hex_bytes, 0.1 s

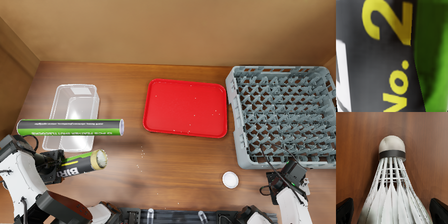R 475 863 38, 44 90 2, 3 0 -100, 74. L -392 757 97, 7 100 0, -16 1 99, 68. Camera 891, 1 91 41, 100 -1 0

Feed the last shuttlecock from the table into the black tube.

80080080080080080034A800800800800800800B45
